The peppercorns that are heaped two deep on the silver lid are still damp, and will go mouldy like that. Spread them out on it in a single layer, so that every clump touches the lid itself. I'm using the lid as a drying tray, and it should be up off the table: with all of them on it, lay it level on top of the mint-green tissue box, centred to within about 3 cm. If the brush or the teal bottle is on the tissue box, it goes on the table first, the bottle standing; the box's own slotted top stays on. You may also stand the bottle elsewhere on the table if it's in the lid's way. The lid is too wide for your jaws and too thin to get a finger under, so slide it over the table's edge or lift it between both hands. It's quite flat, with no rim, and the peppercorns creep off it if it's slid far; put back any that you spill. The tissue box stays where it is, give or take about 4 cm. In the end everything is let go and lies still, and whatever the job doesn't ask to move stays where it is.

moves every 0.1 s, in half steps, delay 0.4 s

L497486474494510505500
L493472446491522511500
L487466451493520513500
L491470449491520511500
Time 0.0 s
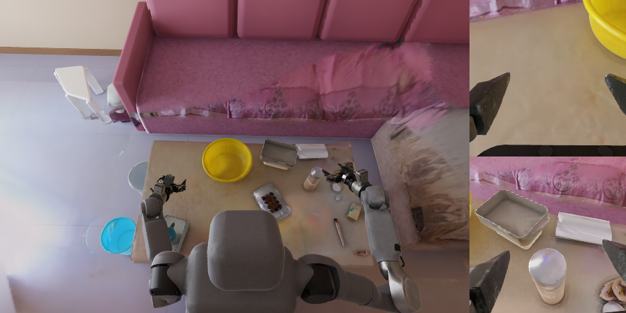C561 R620806406470558576592497539089e638759258 L426845408524557579595502470088e436806262

L494466440491524511500
L491468451493520511500
L493470448491522511500
L494468440489526511500
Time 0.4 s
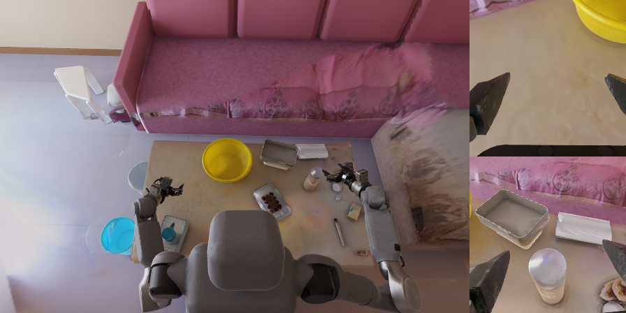C561 R620806406470558576592497539089e638759258 L425840399530563572590505458088e426803258

L489470451493520511500
L491474449491520511500
L494474436489526513500
L489474451493520511500
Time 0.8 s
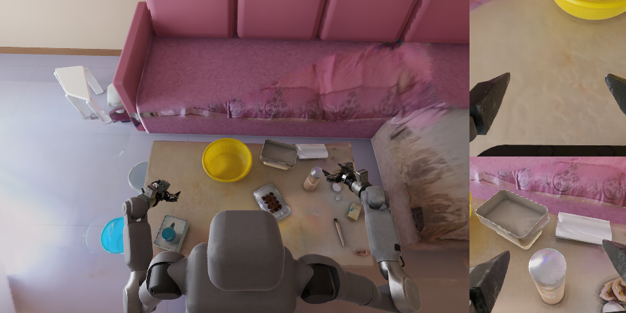C561 R620806406470558576592497539089e638759258 L424834387537570562581508442088e414796254

L493480448491520511500
L494480436489526513500
L493482452493520511500
L495488450493518509500e446434477
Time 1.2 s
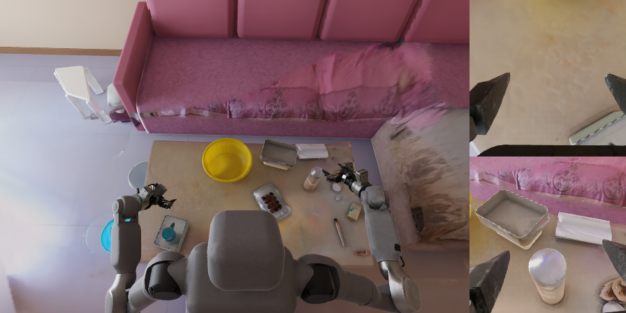C561 R620806406470558576592497539089e638759258 L422829376540577551570510430088e402788251

L496488434489524511500e435416472
L488492439491522513500
L496496438491522511500
L495498430489524511500e460424478
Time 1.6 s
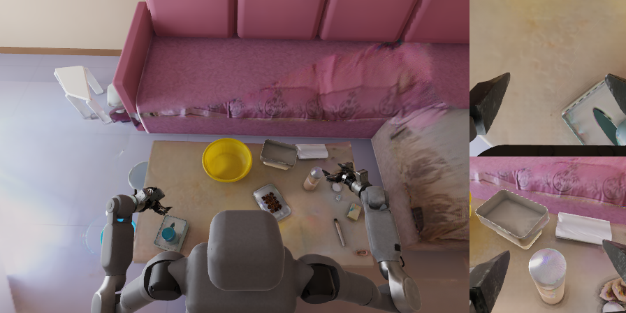C561 R620806406470558576592497539089e638759258 L421825365541582540558510419088e394780248

L494496442491520511500e456418482
L492504438489520513500
L498504436489524511500
L496502444491522509500e479442488
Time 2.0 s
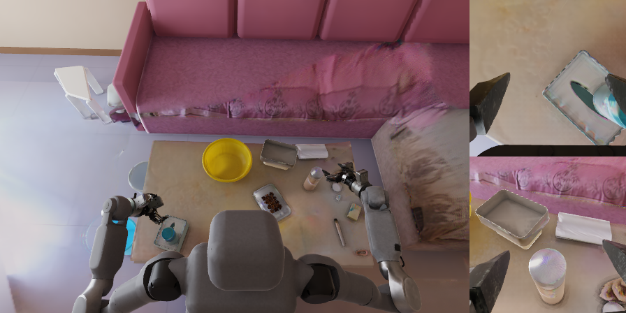C561 R620806406470558576592497539089e638759258 L420823352540588527543508410088e385767243

L497500468496510504500e479442492
L497502470496508504500
L499504466495512507500
L499500472495512507500e486460499
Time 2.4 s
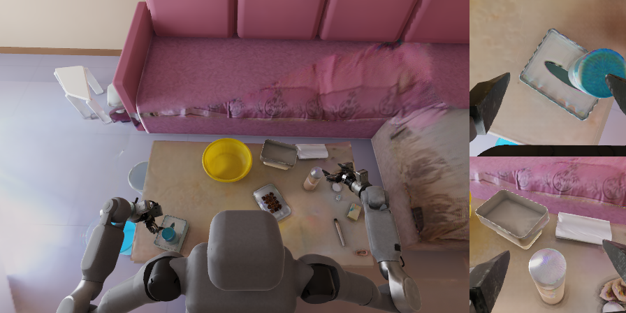C561 R620806406470558576592497539089e638759258 L418823340536592515528505404088e379755240

L500500478496508504500e484454502
L498502480496506504500
L500502480496506502500
L498500484498508502500
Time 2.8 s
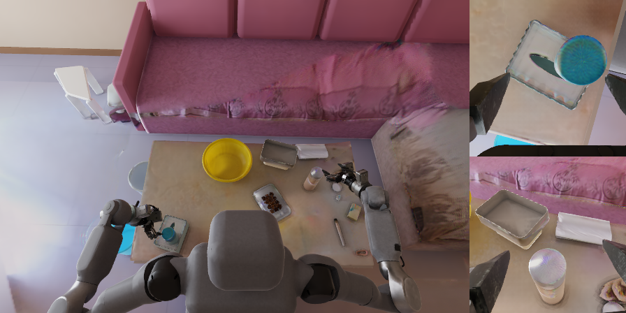C561 R620806406470558576592497539089e638759258 L418824334534594510521502402088e377747239

L498500484498506502500e492468501
L500500484498506502500e490462503
L499500488
L501500494
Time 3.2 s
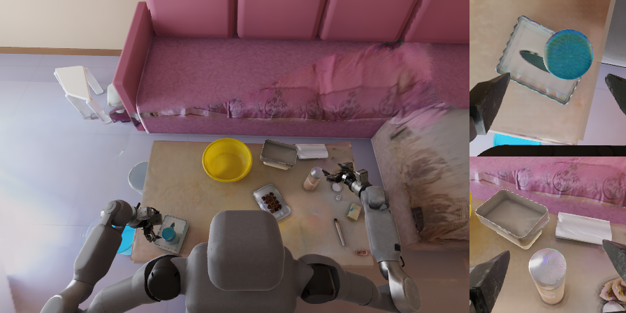C561 R620806406470558576592497539089e638759258 L417824330532595506516501401088e375741239

hold
hold
hold
hold
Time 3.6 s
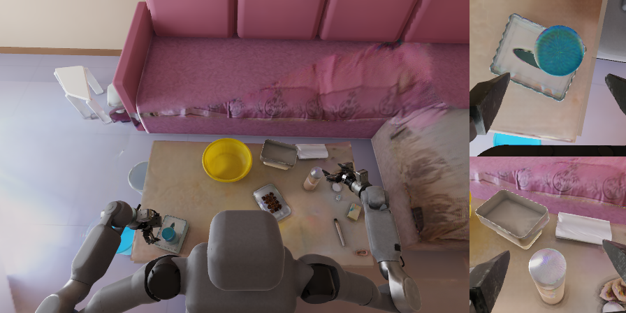C561 R620806406470558576592497539089e638759258 L417824328531595504513500401088e374737239

L510522499
L520542496
L523550490
L519546492
L514544497
L510542499
L510542499
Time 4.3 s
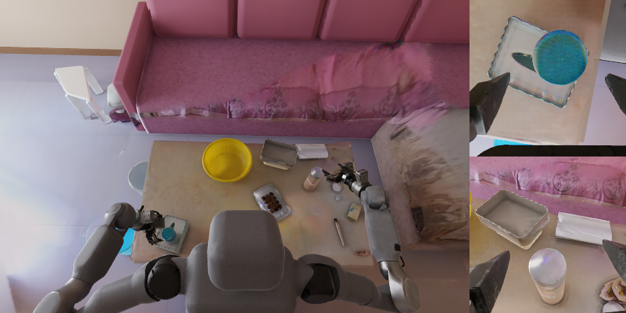C561 R620806406470558576592497539089e638759258 L420829328531595505513501401088e373736240

L510540499
L504524498
L500510498498498500460
L498502502500498500460
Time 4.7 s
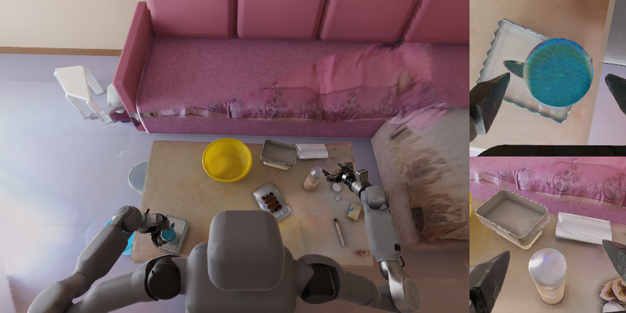C561 R620806406470558576592497539089e638759258 L423838328531595505512501401088e371734245

L496500500500500500466
L496500500500500500483
L498502500500500500483
L500502500500500500483
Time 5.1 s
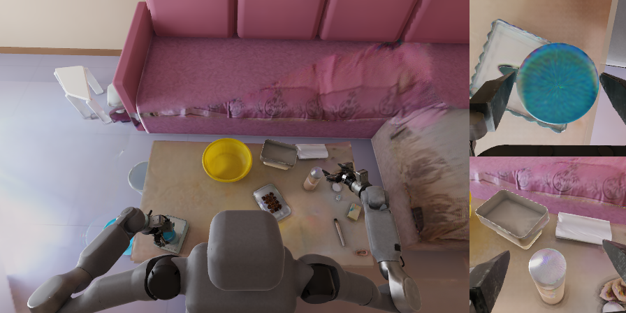C561 R620806406470558576592497539089e638759258 L425842328531595504513500401071e370733249

L500484500
L500468500
L502460504
L502460502
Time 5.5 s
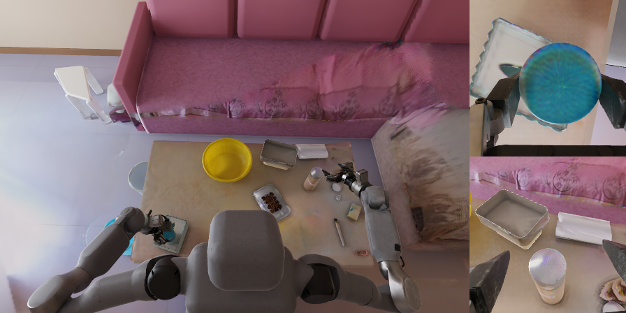C561 R620806406470558576592497539089e638759258 L424842328531595504513500401063e370733248

L502476502
L502490502
hold
hold
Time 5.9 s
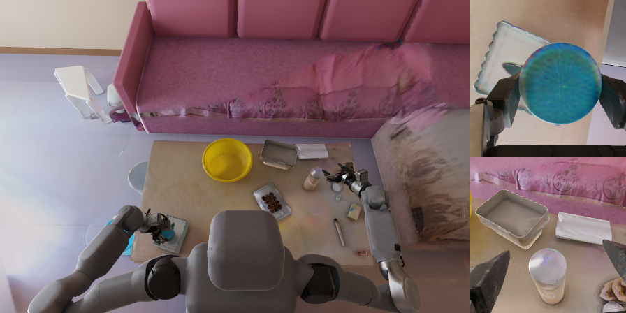C561 R620806406470558576592497539089e638759258 L424836328531595504513500401063e371734246

hold
hold
L499500530500502500490
L498500560500506500490
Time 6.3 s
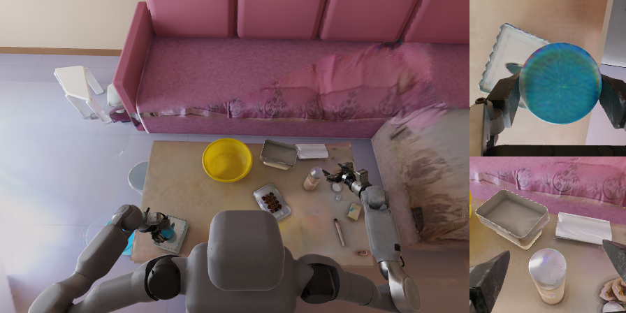C561 R620806406470558576592497539089e638759258 L424834328531595504513500401063e371734246

L488500578500506502490
L488502545
L486504544500504504490
L496504559500506500490
L485500576500506504490
L484506542
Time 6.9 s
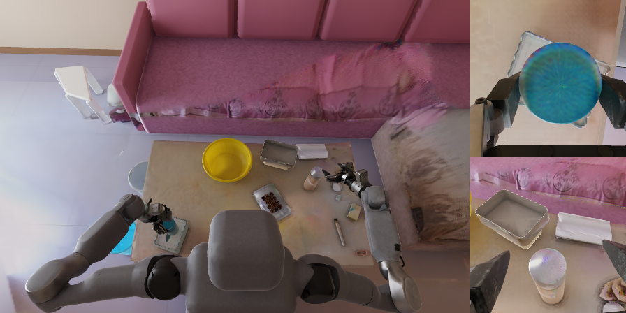C561 R620806406470558576592497539089e638759258 L424834338532595503510500400063e367725262

L488506541500504502490
L494504559500506500490
L488502580502506502490
L489502549
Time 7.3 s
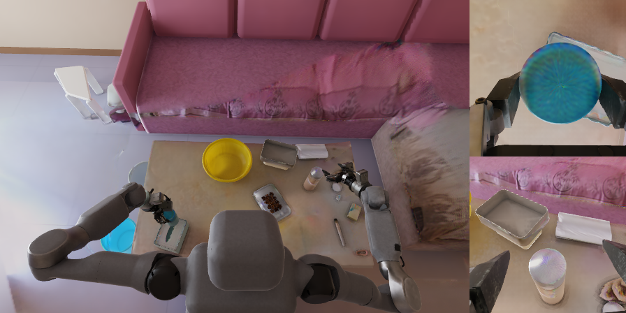C561 R620806406470558576592497539089e638759258 L424834350531595502506500400063e367712281

L488514545500504502490e522488558
L496522557e532490579
L489526573500506502490
L488518543
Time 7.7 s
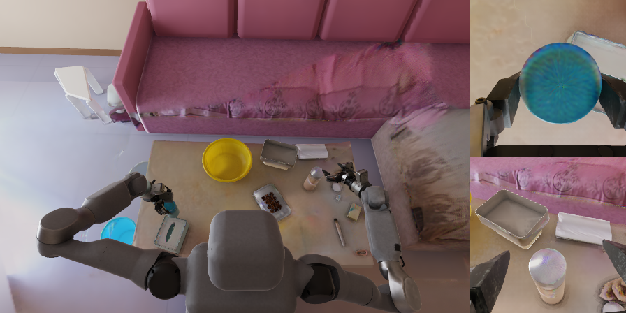C561 R620806406470558576592497539089e638759258 L423834361531595501502500400063e371706296

L490528537
L496544543
L493554553500502500490
L491534533
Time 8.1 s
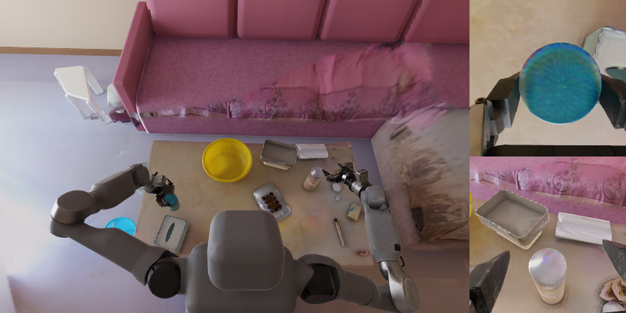C561 R620806406470558576592497539089e638759258 L423838371531595499498500400063e377705309

L491534527502502502490
L497540530
L497542530
L495534527
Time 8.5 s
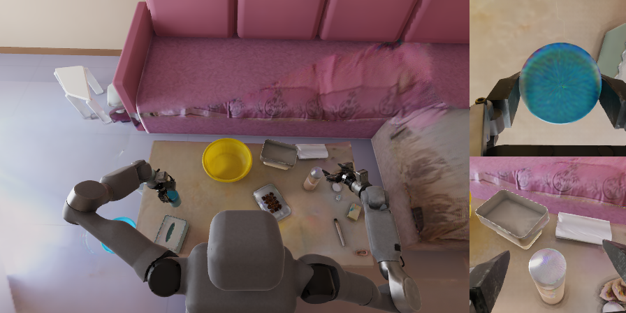C561 R620806406470558576592497539089e638759258 L422846379531595498497499400063e382709319

L494526523
L497514514
L497514510
L501514508
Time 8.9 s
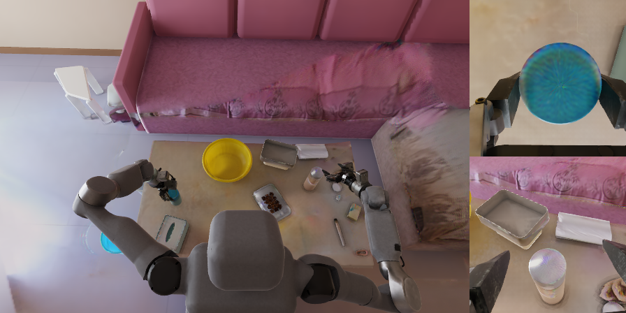C561 R620806406470558576592497539089e638759258 L421854383531595498496500400063e386714325

L501516506
L501514506
L501514506
L501514508
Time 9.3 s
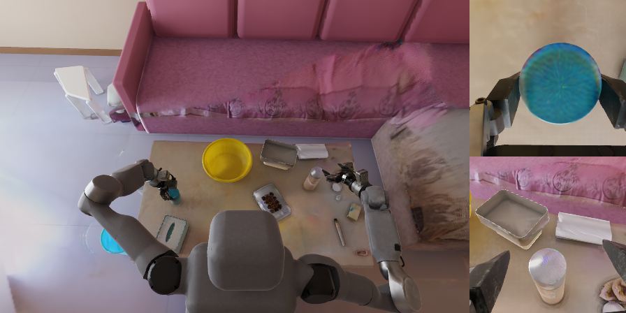C561 R620806406470558576592497539089e638759258 L421857386531595498496500400063e388717328

L501510506
L501504506
L501500506
L503498506
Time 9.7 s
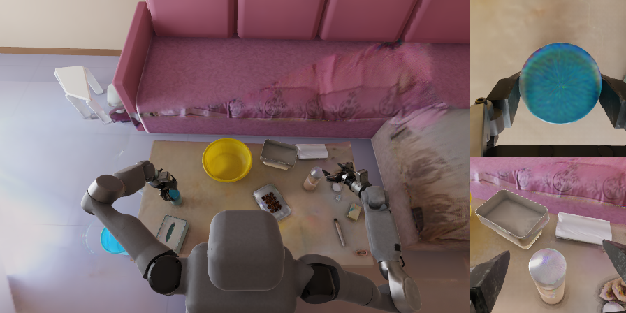C561 R620806406470558576592497539089e638759258 L421861386531595498496500400063e389719329

L502498504
L502498504
hold
hold
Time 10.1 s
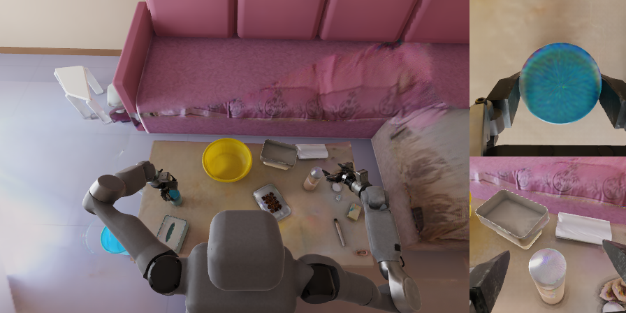C561 R620806406470558576592497539089e638759258 L421862386531595499496500400063e390720330

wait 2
L500504502
L500510502
L498514500
L496514498
L500500500
L500500500
L500500498
hold
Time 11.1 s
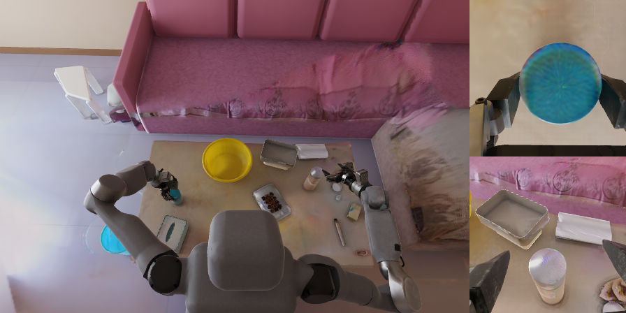C561 R620806406470558576592497539089e638759258 L421862387532595499496500400063e390721330

hold
R487504495495486494500 L498500498500500500518
R473510493491470489500 L498502498500500500518
R475508494490466485500 L498502498500500500522
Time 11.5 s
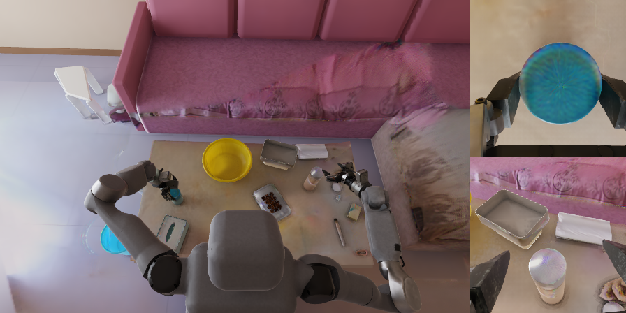C561 R620806406470558576592497539089e638758259 L422862388531595499496500400063e390721330

R477510492490466485500e527436548 L498500498500500500513
R475510492490466485500e519450548 L498494498500500500507
R479512492490466485500 L498488498
R476508496491468487500 L496466498
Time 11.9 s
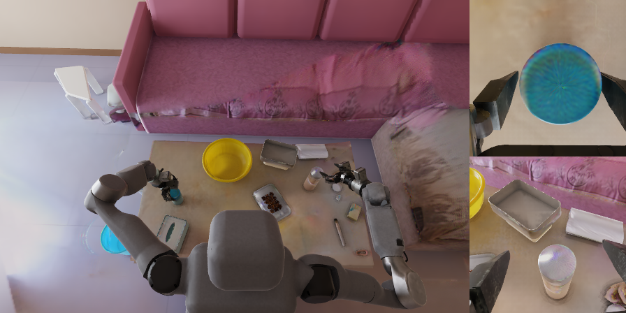C561 R615808405462563568585495552089e641753262 L422862388531595499496500400077e390721330

R474504499491468487500 L494448499
R468502499493466489500 L494440503
R468502501493466489500 L496440500
R470506499493468489500 L496440498
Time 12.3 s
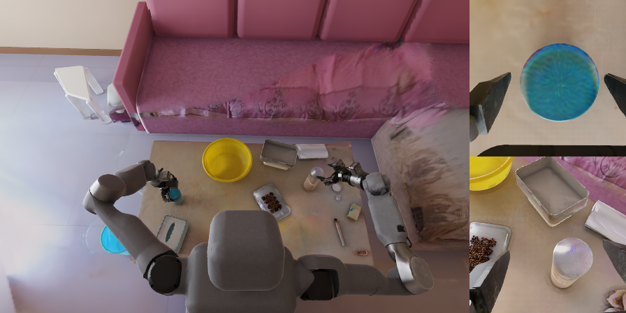C561 R610811402454572552568491572089e643746272 L421860387531595499496500400087e389719329

R468504499493466489500 L494438501
R468508497491466489500 L498464500
R466506499491466489500 L500488502
R468510497491466489500e484490562
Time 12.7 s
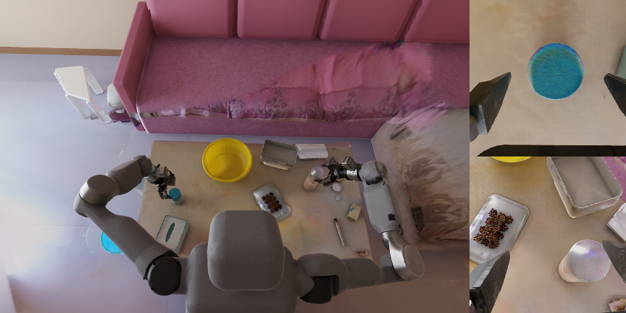C561 R604813400451580534547492588089e641749283 L420848387531595499496500400087e386713325

R468510499493466489500e486482560
R473514495493466487500
R469516493495466486500
R467518493499466488500
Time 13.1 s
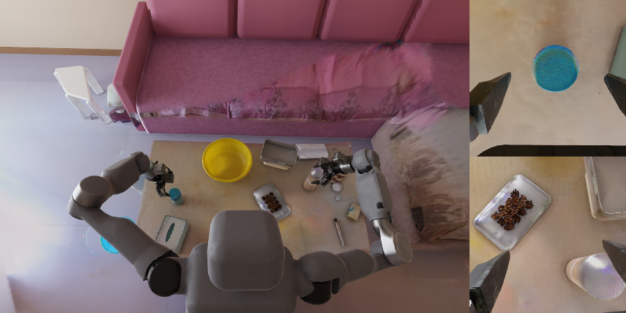C561 R598815397452586515523495597089e637752295 L420842388531595499496501400087e385709322

R469518491503464490500e495480529
R473520489505462491500
R473520489507462491500
R471524489507464489495
